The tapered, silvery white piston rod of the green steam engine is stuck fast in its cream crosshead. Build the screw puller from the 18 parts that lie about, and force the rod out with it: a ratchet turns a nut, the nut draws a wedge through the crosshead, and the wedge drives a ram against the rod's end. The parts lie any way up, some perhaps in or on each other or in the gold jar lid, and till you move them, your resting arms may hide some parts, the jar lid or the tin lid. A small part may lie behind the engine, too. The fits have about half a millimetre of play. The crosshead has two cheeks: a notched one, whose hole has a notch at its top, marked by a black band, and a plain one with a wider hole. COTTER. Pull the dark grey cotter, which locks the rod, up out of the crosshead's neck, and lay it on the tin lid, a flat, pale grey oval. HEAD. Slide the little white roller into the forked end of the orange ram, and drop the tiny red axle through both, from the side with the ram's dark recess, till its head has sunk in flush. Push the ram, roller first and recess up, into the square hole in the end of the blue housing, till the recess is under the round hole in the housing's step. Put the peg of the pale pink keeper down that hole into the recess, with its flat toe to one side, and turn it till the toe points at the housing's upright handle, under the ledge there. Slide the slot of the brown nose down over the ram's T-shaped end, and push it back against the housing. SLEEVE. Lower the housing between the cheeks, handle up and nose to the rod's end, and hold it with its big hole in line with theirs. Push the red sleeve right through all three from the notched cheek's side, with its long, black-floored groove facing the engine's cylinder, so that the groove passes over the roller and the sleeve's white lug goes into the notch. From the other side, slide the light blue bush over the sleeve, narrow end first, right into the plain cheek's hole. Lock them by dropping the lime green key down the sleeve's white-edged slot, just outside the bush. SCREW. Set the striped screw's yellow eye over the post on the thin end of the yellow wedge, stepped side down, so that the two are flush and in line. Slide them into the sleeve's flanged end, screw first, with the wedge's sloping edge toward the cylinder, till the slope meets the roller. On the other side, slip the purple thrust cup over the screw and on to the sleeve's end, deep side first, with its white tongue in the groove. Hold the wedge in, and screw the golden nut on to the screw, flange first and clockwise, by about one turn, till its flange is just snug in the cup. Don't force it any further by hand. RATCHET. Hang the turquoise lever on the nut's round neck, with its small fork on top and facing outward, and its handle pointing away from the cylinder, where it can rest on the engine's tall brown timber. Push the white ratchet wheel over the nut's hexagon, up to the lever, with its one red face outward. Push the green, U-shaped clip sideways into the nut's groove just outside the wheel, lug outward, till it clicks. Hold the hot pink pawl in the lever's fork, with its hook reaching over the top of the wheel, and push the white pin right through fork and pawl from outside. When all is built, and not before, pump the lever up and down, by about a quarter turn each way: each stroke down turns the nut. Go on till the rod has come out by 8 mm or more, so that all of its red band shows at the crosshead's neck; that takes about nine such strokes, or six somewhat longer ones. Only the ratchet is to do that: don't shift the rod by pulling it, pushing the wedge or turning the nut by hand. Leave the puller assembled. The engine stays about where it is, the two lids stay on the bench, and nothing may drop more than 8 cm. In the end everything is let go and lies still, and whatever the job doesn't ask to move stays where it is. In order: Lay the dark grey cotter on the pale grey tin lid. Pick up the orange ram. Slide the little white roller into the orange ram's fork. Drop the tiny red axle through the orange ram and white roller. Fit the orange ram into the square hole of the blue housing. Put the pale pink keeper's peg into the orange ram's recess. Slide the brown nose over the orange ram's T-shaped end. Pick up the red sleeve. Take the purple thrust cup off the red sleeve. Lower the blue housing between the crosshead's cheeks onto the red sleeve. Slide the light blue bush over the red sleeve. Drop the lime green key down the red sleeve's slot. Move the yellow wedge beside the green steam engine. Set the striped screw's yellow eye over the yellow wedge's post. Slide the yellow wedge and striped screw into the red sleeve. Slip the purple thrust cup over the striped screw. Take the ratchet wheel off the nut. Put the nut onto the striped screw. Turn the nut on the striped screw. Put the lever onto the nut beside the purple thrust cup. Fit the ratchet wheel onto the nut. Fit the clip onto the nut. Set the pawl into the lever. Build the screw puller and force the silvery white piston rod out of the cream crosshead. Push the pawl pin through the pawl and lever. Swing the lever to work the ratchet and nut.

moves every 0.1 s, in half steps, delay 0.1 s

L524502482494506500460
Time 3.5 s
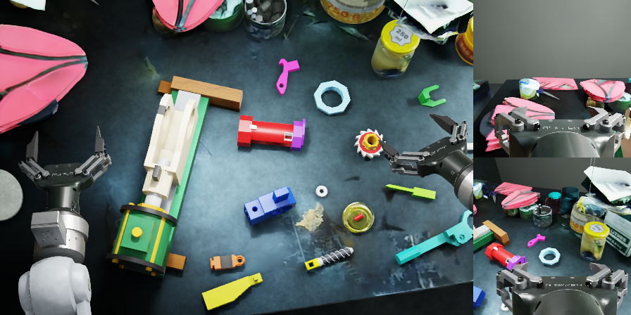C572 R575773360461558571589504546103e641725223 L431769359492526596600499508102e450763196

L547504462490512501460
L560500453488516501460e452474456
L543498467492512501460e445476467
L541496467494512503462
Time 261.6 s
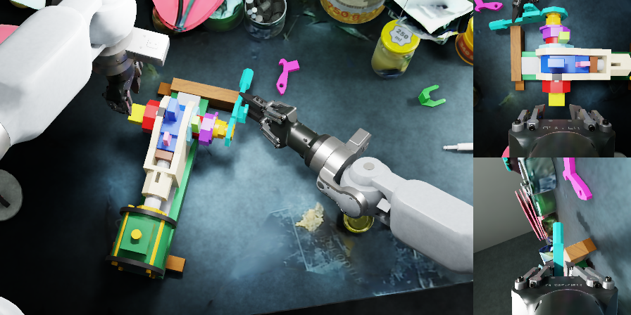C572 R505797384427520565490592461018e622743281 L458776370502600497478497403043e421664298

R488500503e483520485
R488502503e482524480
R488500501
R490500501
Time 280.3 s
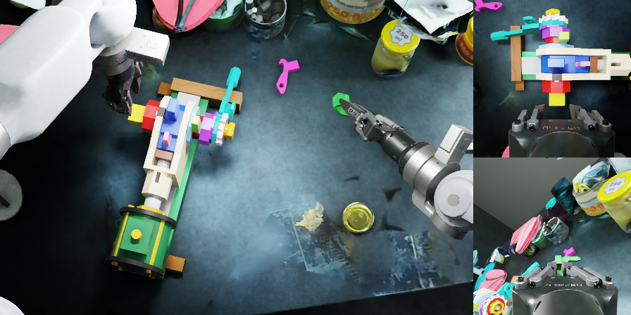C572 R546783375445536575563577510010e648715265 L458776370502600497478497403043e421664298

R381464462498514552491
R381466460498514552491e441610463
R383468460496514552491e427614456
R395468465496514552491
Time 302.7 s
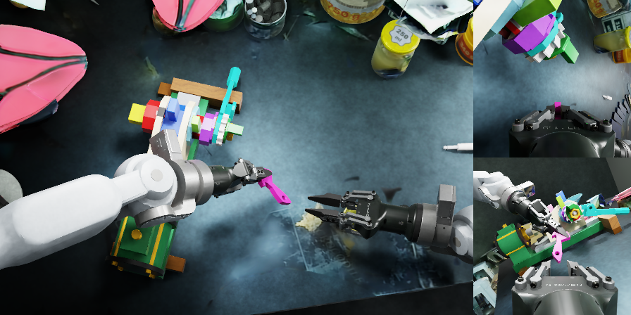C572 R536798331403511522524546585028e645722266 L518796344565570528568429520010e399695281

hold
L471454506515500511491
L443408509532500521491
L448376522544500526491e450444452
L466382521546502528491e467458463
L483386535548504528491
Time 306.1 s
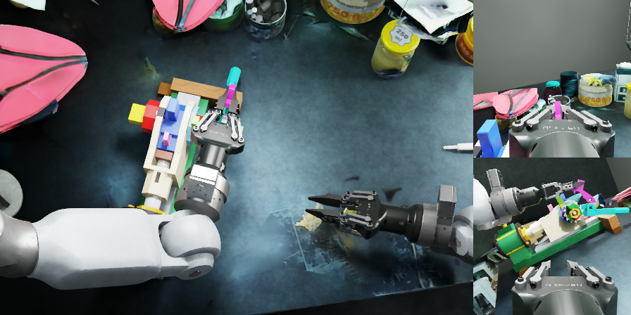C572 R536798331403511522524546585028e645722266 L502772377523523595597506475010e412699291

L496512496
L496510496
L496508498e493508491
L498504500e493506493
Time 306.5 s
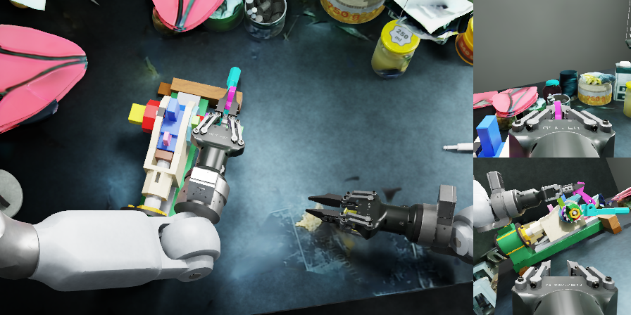C572 R536798331403511522524546585028e645722266 L501773376523523595597506475010e412700291

L498504500
hold
L498504500
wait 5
L498506498498500498491
L496510496
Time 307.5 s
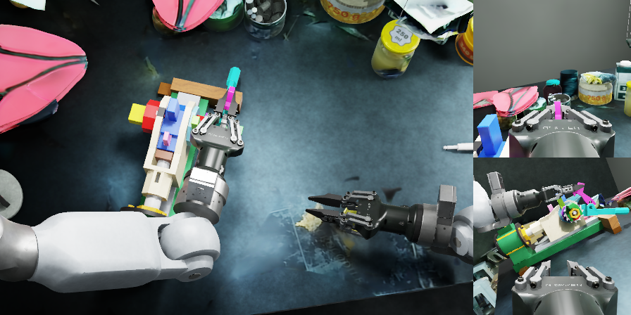C572 R536798331403511522524546585028e645722266 L501774376523524594597506475010e412701290

L496510496
L498510496
L498510496e493520487
L498510496e491522485
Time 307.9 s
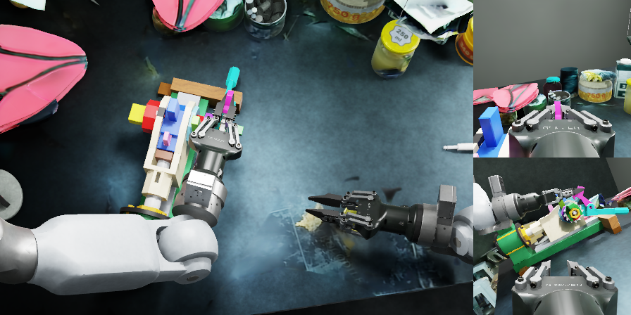C572 R536798331403511522524546585028e645722266 L500776375523524594597505475010e411703289

L498506498
hold
hold
hold
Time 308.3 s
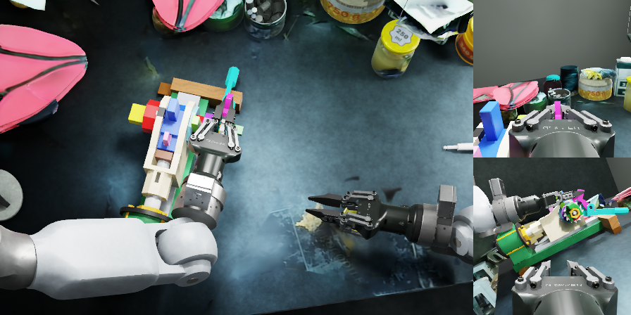C572 R536798331403511522524546585028e646720267 L500777375523524594597505475010e410705288

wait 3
R549504518505490482500
R595508536513482467500
R626506559517482461500
R622508554515482463500
R624508554513482465500
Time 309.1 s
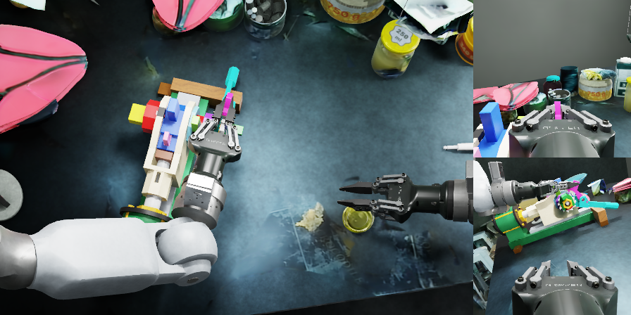C572 R554800336405530511521535591028e648714270 L500777375523524594597505475010e410705288

R624506558513482467500
R623506560515484467500
R624506558515486467500
R624506556515484467500
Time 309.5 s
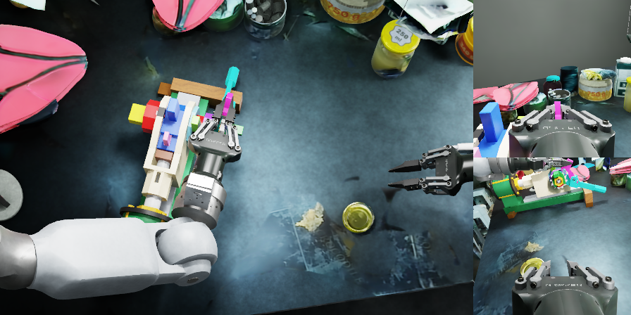C572 R581803346416554500514521597028e649709275 L500777375523524594597505475010e410705288

R624506558515484467500
R619504560515484467500
R620504556515484467500
R614504554513484469500
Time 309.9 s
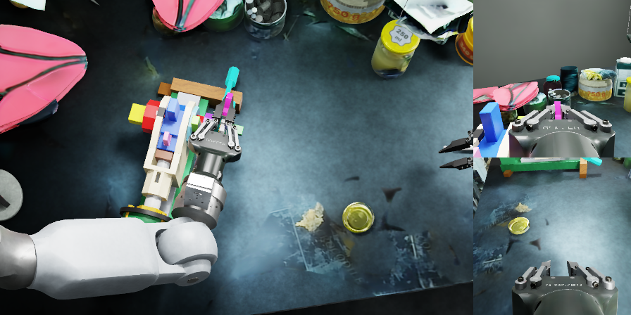C572 R603805355430571496505510599028e647708279 L500777375523524594597505475010e410705288

R608506549513484469500
R585502543512486473500
R568500532510488477500
R535500517505494488500
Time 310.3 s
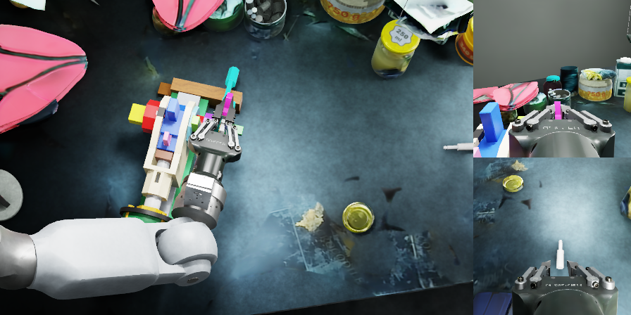C572 R624806363447585496494502600028e644708285 L500777375523524594597505475010e410705288

R507500509
hold
hold
hold
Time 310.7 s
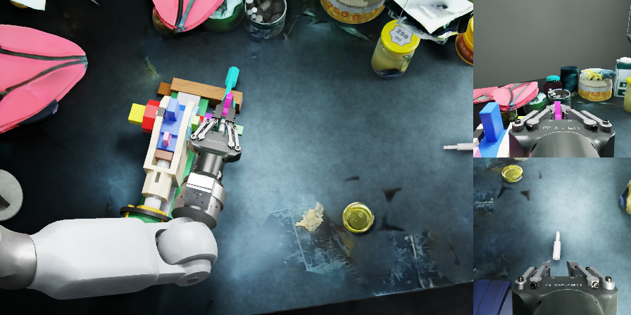C572 R626806364449586496493501600028e644708286 L500777375523524594597505475010e410705288

hold
R486522499500506498500
R472544494500512498500
R471548484498506500500
R479536486498502500500
R482526497
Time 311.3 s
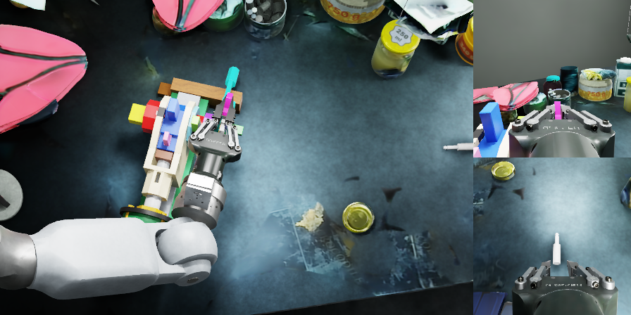C572 R622813364450587499498500600028e644709285 L500777375523524594597505475010e410705288

R484526495
R492516495
R498508496
R504502496500500500472
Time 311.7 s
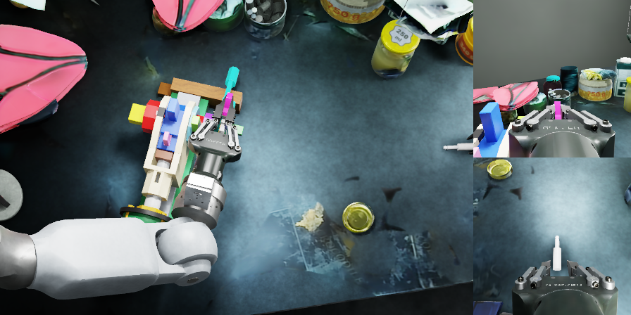C572 R619816364450586499499500600028e643711286 L500777375523524594597505475010e410705288

R502502496500500500472
R502502496500500500483
R502502498500500500488
R502502498500500500488
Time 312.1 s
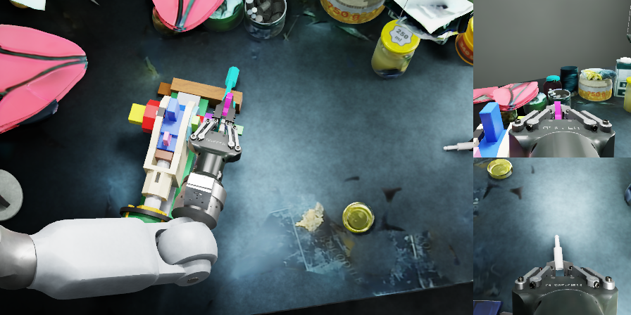C572 R620817364450586499498500600014e644709285 L500777375523524594597505475010e410705288

R502502498500500500488
R502474498
R500446498
R500426504
R495424508
R493452507
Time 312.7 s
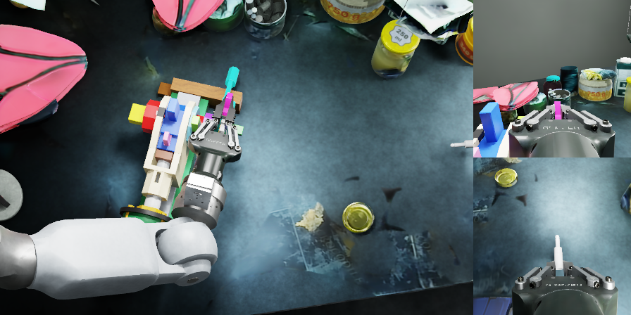C572 R621807363450587499499501600014e646706283 L500777375523524594597505475010e410705288

R494480505
R494496503
R496496504
R498496504e500492504
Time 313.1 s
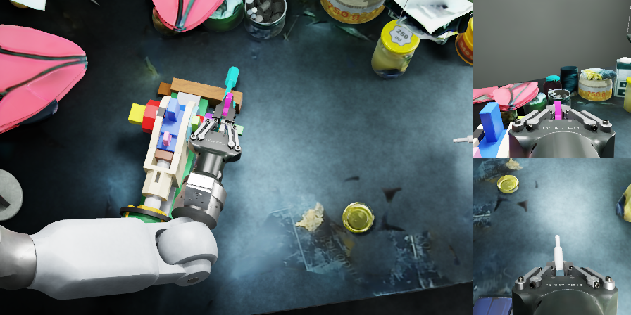C572 R620803363450587499499500600014e648703282 L500777375523524594597505475010e410705288

R498496504
hold
hold
hold
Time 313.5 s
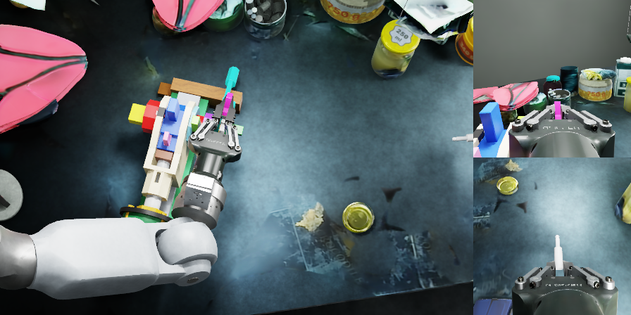C572 R620803364450586499499500600014e648703282 L500777375523524594597505475010e410705288

hold
hold
hold
hold
hold
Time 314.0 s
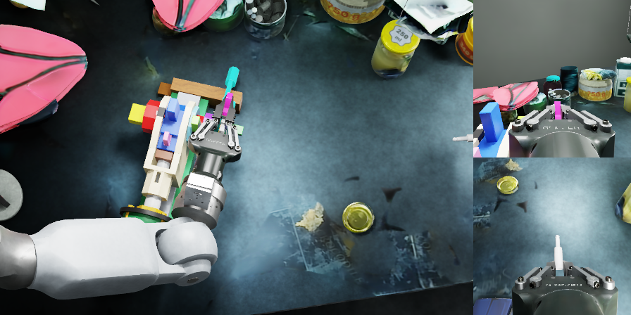C572 R620803363450586499498500600014e648702282 L500777375523524594597505475010e410705288

hold
R450496504506492495490
R399490508513482491490
R361486502517476493490
R363486503520480496490
R367484501526484500490
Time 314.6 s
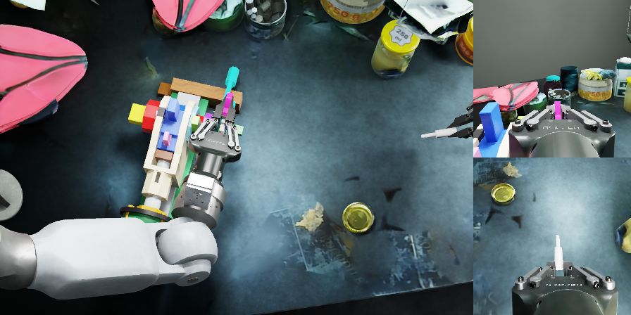C572 R602801366455589504489490599014e649701281 L500777375523524594597505475010e410705288

R368488499528488502490
R370490495530492504490
R366488495534494507490
R370490493535498509490
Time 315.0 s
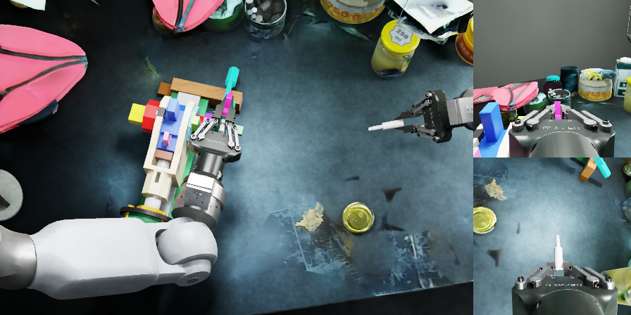C572 R576798370452585522484467593014e650700279 L500777375523524594597505475010e410705288

R366490491537500511490
R366492491539504513490
R362490491541508515490
R370492489543514516490
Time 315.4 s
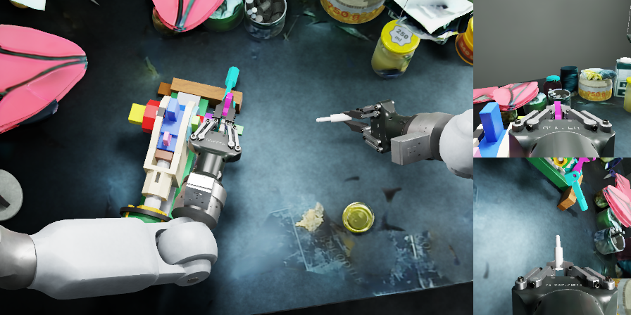C572 R551794373448570549492439579014e648705278 L500777375523524594597505475010e410705288

R373494487543518516490
R385498486539520515490e444620493
R393496487537522513490e427632486
R422498494531524511490
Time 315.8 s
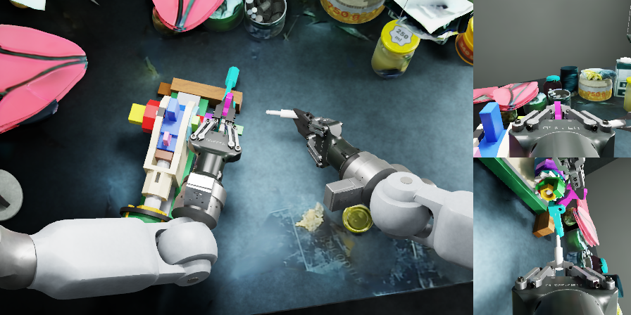C572 R529791373452545575508417555014e640723278 L500777375523524594597505475010e410705288

R440502493525520508490
R472508496512510503490
R489510493
hold
